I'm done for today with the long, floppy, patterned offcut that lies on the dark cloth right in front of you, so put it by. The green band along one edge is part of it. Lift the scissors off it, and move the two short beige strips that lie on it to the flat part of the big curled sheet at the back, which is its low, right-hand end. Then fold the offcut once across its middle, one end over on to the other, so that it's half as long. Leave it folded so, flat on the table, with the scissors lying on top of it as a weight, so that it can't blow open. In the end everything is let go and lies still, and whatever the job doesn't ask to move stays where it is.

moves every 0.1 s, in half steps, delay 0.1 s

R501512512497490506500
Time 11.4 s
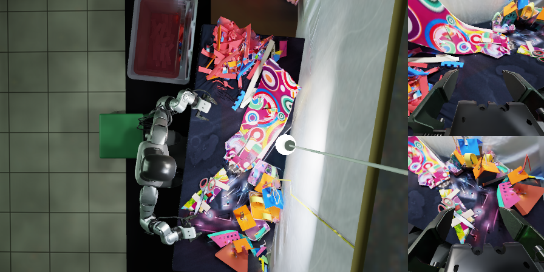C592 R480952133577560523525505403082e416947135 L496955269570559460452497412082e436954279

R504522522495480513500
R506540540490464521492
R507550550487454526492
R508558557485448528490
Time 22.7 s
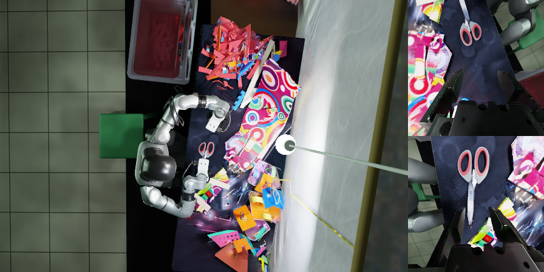C592 R483977190504597524599499490042e460936148 L497966253474589464417498555062e465917278

R463484365481442506500 L514518424524538483500
R467486365480438502500e405418418 L517520414526544477500e546488457
R475484364479436496500e403416440 L520520407525546473500e550486444
R474492370481436496500 L516526410525546473495
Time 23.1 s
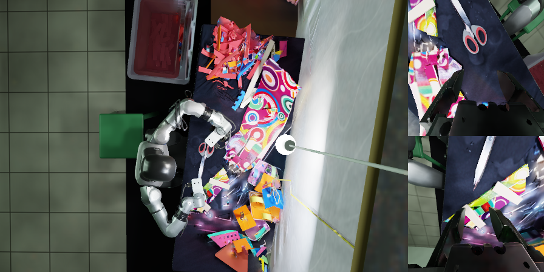C592 R478974163498600507597500523042e446923131 L500968236478596482435500576062e472917271

R473500376481434494500 L515532412525546473495
R479502378481432488500 L516528410521546468500
R481504377478434486500 L518526408516546464500
R481504379480434486500 L516528408514546462500
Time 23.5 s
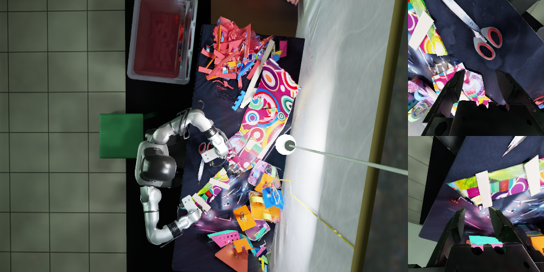C592 R474975141504600496581500559042e432912127 L501974218491600498460498592057e480917257

R479504376480436484500 L516528404512548463500
R477504380482442484500 L516530404508546461500
R476504384484448486500 L518530404506546459500
R480500406489460487500 L516530404501546458500
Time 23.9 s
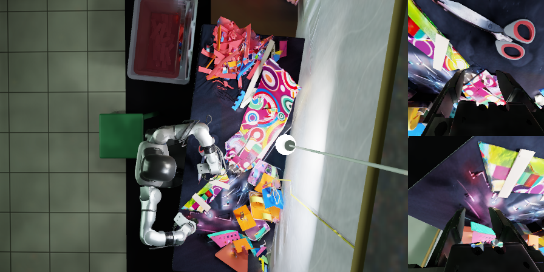C592 R472976124517598491556498583042e427908128 L501980201508600503487498599057e484919243

R481498420489472491500 L516530402500546458500
R488496449491486495500 L516526410498542460495
R495494468494498497500 L515526414496540464495
R496492480496504498500 L515520436497532472500e483530456
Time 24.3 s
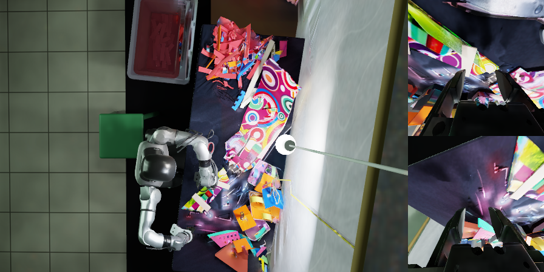C592 R470977114524597492540498592042e425906128 L501986183528596496516500599054e482923229

R496494482496506498500 L515516452497524476500e484526467
R494494483496506500500 L515504474496512484500
R496494482496506498500 L513496487497506490500
R497494486 L510496499
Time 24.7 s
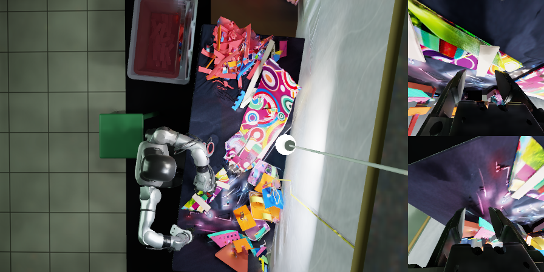C592 R469977113524597490541499591042e425906128 L501989175537592489528500596053e480927223

R499496492 L508498501
L506498501
L506498501
L504498500
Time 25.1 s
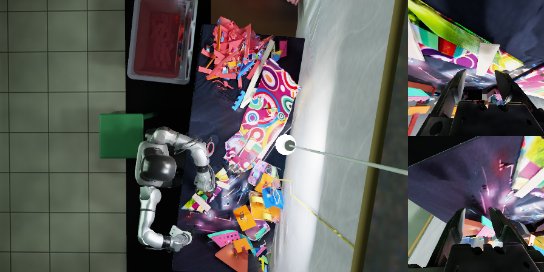C592 R469976112524596489542500591042e425906129 L502989175538592489529500596053e480927223

hold
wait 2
L504502500
L508504499500502500500
L510508501
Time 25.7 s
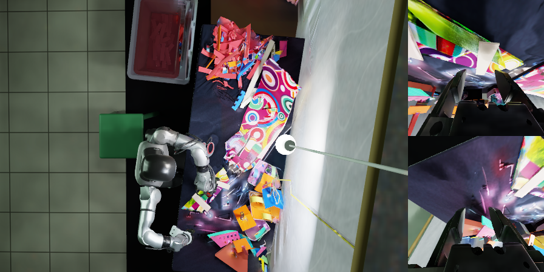C592 R469976112524596489542500591042e425906129 L503989175539591489529499596053e480927223

L510510501
L510510501502502500500
L508508501
L508508501502502500493
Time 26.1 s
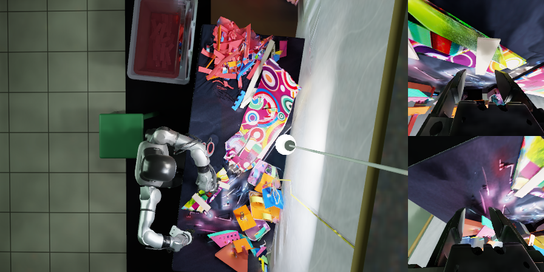C592 R469976112524596489542500591042e425906129 L505990175539591489530499595053e479928222

L508510501500502500493
L508510501
L510510503500502500500
L510510501
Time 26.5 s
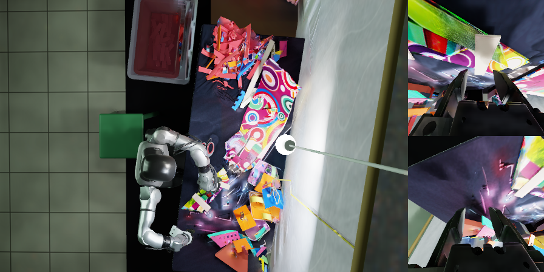C592 R469976112524596489542500591042e425906129 L506991175539591488531499595046e479929221

L508510501
L504512502502502502500
L502514502502504500500
L500514502
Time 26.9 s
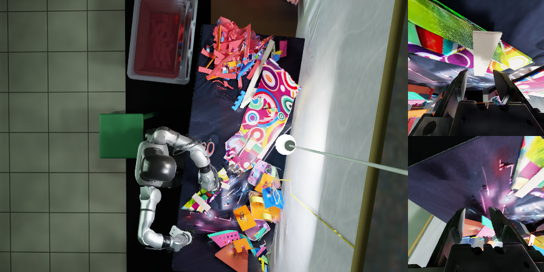C592 R469976112524596489542500591042e425906129 L507993175539591488533499595046e478930221

L500512502
L500510502
L500512502
L500514502
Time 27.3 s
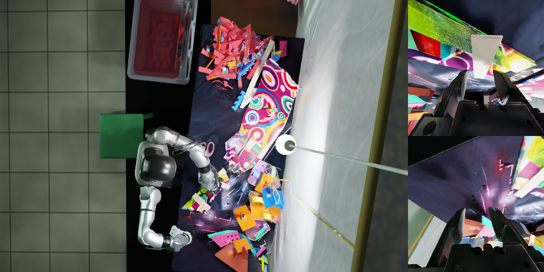C592 R469976112524596489542500591042e425906129 L508994175539591487533499594046e478930220

L500514500
L500500500
L500500500500500500500
hold
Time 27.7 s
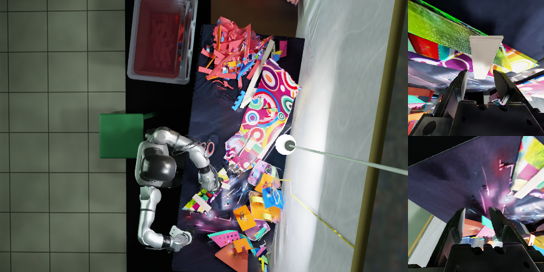C592 R469976112524596489542500591042e425906129 L508995175540591487533499594046e477931220

hold
hold
L498500500
L498500500500500500475
L500500500500500500475
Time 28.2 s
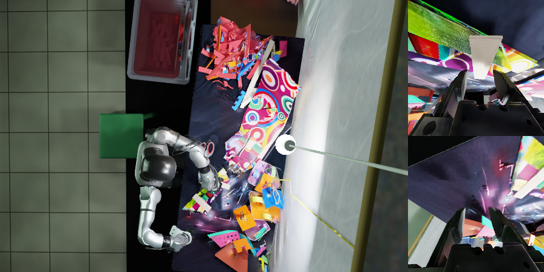C592 R469976112524596489542500591042e425906129 L508995175540591488533498594036e478931220

L500500500500500500485
L500500500500500500495
L500500500500500500495
L500500500500500500495
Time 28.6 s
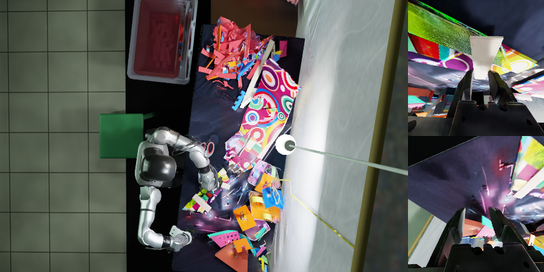C592 R469976112524596489542500591042e425906129 L508995175540591487533498594027e478931220

L500488500500500500505
L500476500
L500452498
L498434498
L496452498
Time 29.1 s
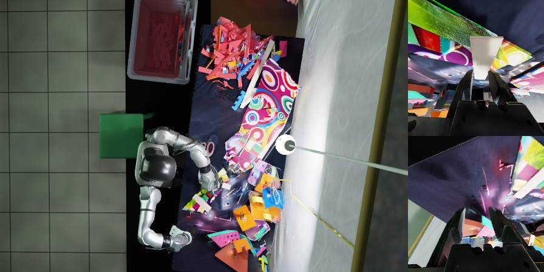C592 R469976112524596489542500591042e425906129 L509988175541590488533498594027e479928221

L490480497
L494496497
L498496498
L500496498
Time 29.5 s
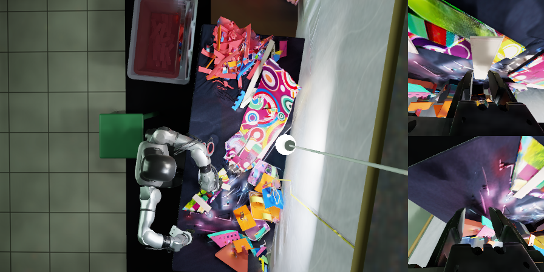C592 R469976112524596489542500591042e425906129 L508985175540591488534498594027e480925222

L500496498
L502496498
L502496498
hold
hold
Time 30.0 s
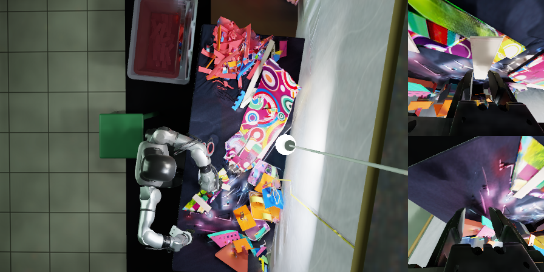C592 R469976112524596489542500591042e425906129 L508985175540591487533498594027e480924224

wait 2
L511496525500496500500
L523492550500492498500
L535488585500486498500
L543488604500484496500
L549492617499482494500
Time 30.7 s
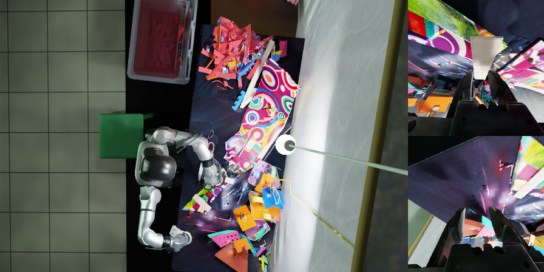C592 R469976112524596489542500591042e425906129 L514983186541591490525499597027e483922231

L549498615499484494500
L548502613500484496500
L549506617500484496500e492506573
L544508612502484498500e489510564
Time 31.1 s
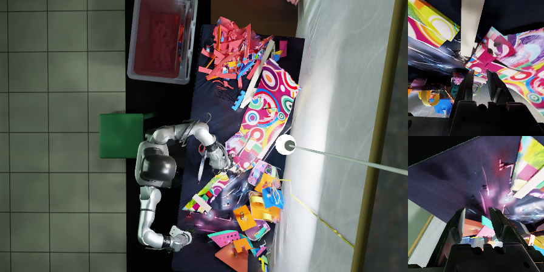C592 R469976112524596489542500591042e425906129 L525982211545589496509499600022e483920248

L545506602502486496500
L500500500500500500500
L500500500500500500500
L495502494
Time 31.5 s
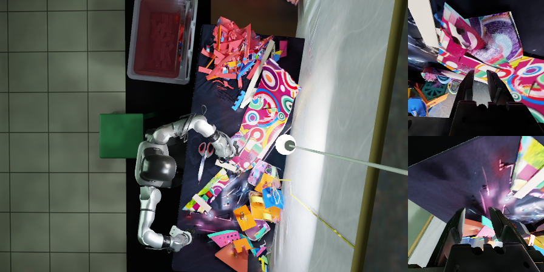C592 R469976112524596489542500591042e425906129 L528982219546589499505498600022e482921254

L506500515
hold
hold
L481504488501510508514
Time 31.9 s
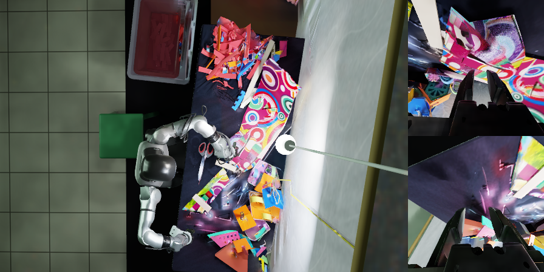C592 R469976112524596489542500591042e425906129 L529982220547588499504499600022e482920254

L463506476502518516506
L435510453503532528511
L413512435504542536507
L404520432508542537513
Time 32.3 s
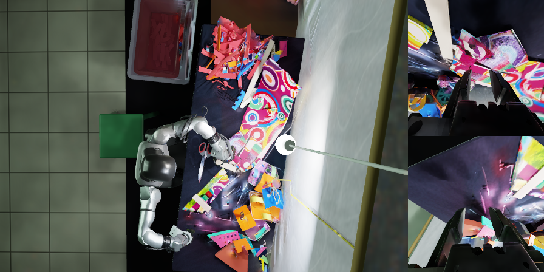C592 R469976112524596489542500591042e425906129 L522983216537593496516498599035e483920252

L409524437508536533508
L431532453506520519505
L450536469503508510500
L472528485
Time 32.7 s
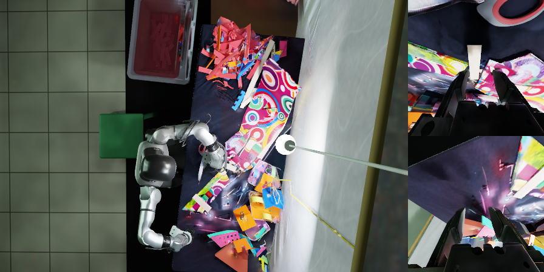C592 R469976112524596489542500591042e425906129 L509987205520598494535499594045e484921245

L485514494
L496504500
L494504501
L494504503
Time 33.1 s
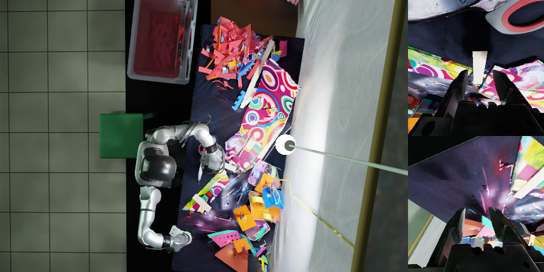C592 R469976112524596489542500591042e425906129 L507989203519598493535499594045e484922244

L494504501
L496504500
L498504502
hold
hold
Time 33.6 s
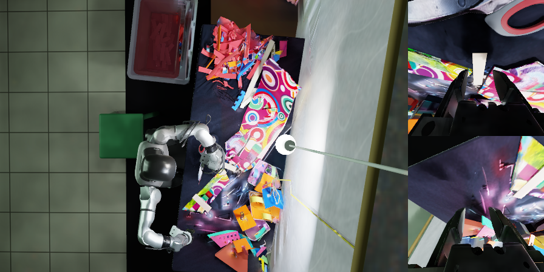C592 R469976112524596489542500591042e425906129 L506990204519598494535499594045e484923244

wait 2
L498504500
L496508500
L496512498
L496510498
L498510498500500498494
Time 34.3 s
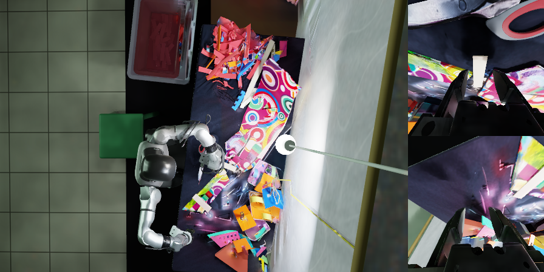C592 R469976112524596489542500591042e425906129 L505991204518598494534500594045e484924244

L498510500500500498494
L498512500
L498510500
L500510500502500498500
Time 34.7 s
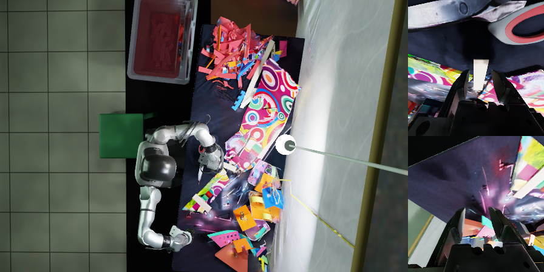C592 R469976112524596489542500591042e425906129 L504993204518598494534500594040e484925244

L500512500
L502514500
L504510502
L506508501
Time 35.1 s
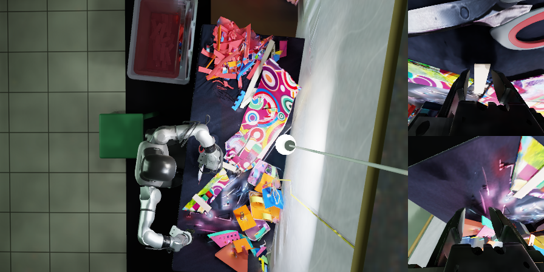C592 R469976112524596489542500591042e425906129 L503995204518598494534499594040e484926244

L504508502
L504512500
L504512500
L500500500500500500500
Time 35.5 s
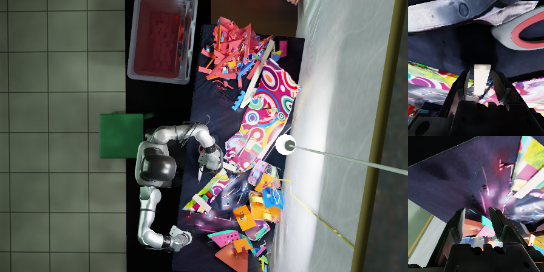C592 R469976112524596489542500591042e425906129 L504996203519598494534500594040e484927243

L500500500
hold
hold
hold
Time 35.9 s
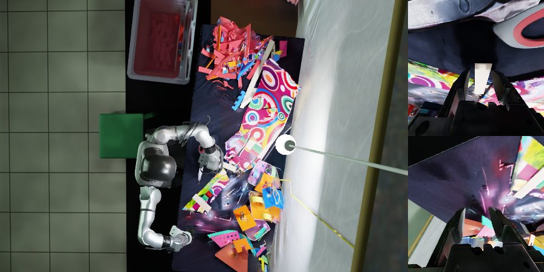C592 R469976112524596489542500591042e425906129 L504996203519598494534500594040e484927243

hold
L500500500500500500478
L500500500500500500478
L500500502500500500488
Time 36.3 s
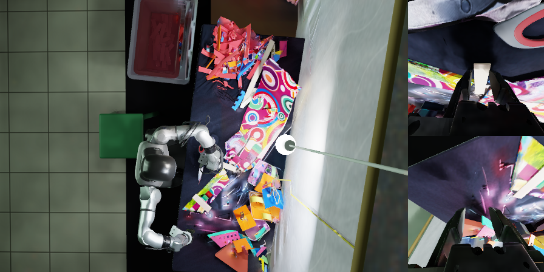C592 R469976112524596489542500591042e425906129 L504996203518598494534500594027e484927243

L500500502500500500491
L500500502500500500491
L500500502500500498491
L500488502
L500476500
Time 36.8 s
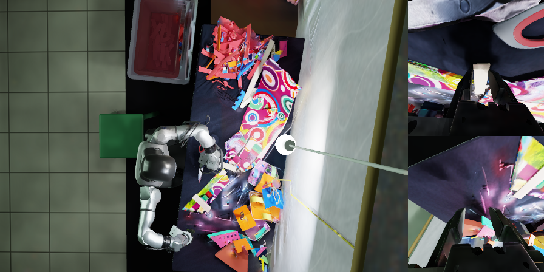C592 R469976112524596489542500591042e425906129 L504996203518598494533499594027e484926244

L502450496
L501430492
L499446492
L495474492
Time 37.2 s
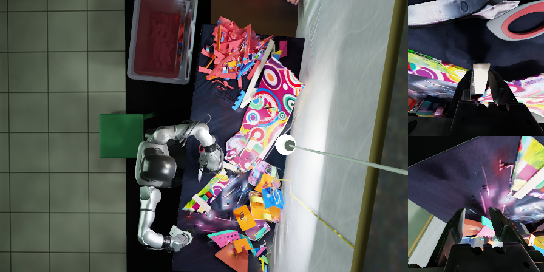C592 R469976112524596489542500591042e425906129 L505987204520598495533498594027e484922245

L497492492
L499492494
L501492494
L501492494
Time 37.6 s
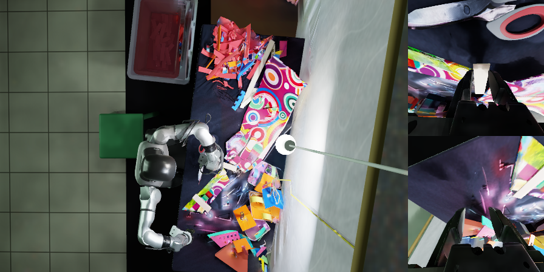C592 R469976112524596489542500591042e425906129 L504987204519598495533499594027e484921245

L501494494
L502496496
hold
hold
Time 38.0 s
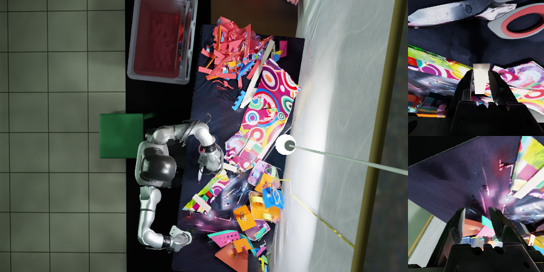C592 R469976112524596489542500591042e425906129 L504986203519598494534499594027e484921246

hold
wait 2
L512492519500492500490
L526484539500486500490
L548482571500474500490
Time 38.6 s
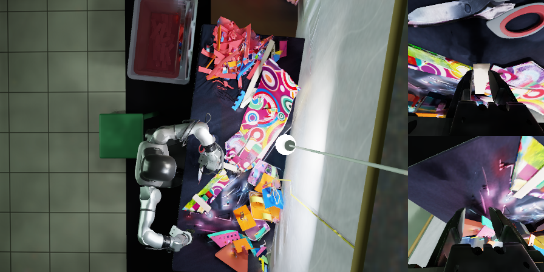C592 R469976112524596489542500591042e425906129 L506985206520598494530499595027e483920248

L562486592500466500490
L565494598500464498490
L560500594502466500490
L549516577502472500490
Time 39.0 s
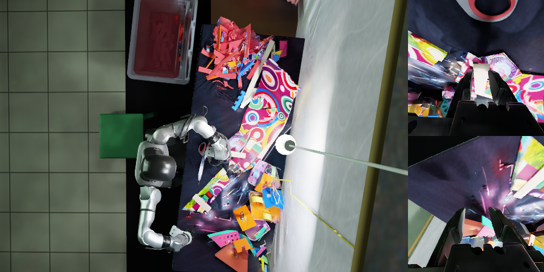C592 R469976112524596489542500591042e425906129 L517982221522598498510500599027e482919254

L539526566502476500490
L523536544502486500490
L513538529504492500490
L506536515
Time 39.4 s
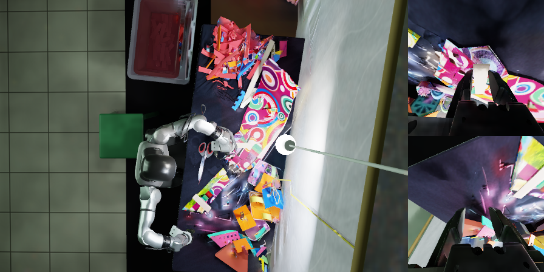C592 R469976112524596489542500591042e425906129 L522987228521598499500501600027e482921254

L503528514
L503518512
L503510512
L501508510
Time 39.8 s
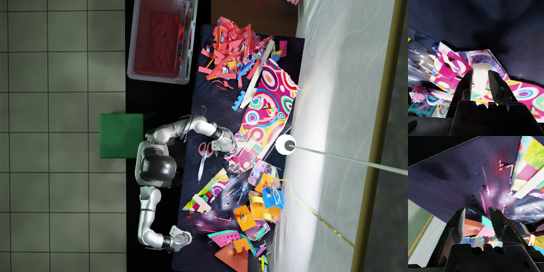C592 R469976112524596489542500591042e425906129 L522990228521598499500501600027e482923253

L501506512
L501506512
L499506512
L499506510
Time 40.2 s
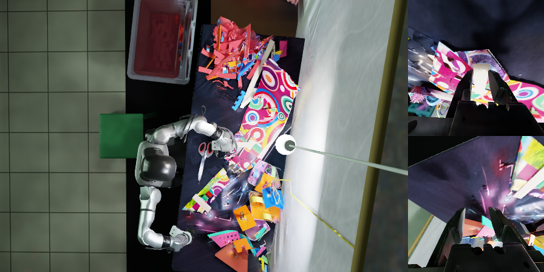C592 R469976112524596489542500591042e425906129 L522990229521598500500500600027e482923253

L501504506
L500502504
hold
hold
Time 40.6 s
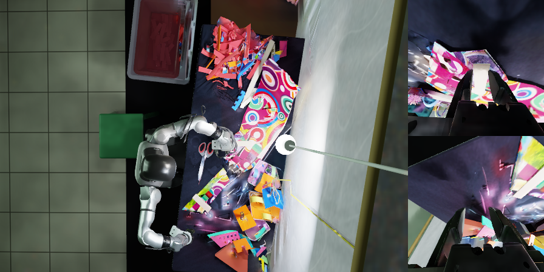C592 R469976112524596489542500591042e425906129 L522991229521598501499499600027e482924253

hold
L500500500500502500516
L500500500500502500516
L500500500500500500512
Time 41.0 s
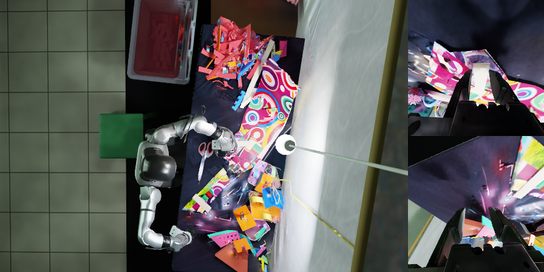C592 R469976112524596489542500591042e425906129 L522991229521598501500499600041e482924253

hold
hold
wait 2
L498472496
L497444494500502500500
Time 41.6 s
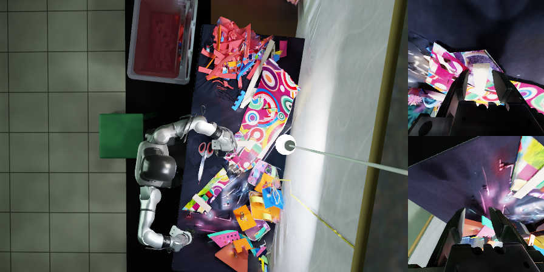C592 R469976112524596489542500591042e425906129 L522990230521598502500498600043e482922254

L472442445498516496500
L447460403497528494500
L430480375495536494500
L432486369495536492500
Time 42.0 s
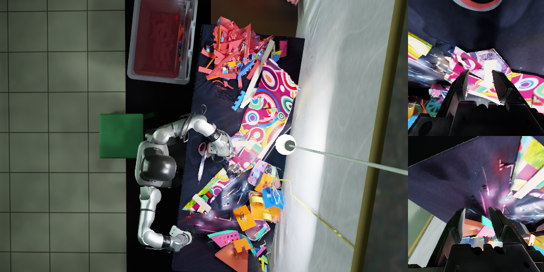C592 R469976112524596489542500591042e425906129 L516983218524597499513497599043e482919252

L429490367495538490500
L432492371495538490500e510522439
L434490372495536488505e505524431
L436490372493536489505
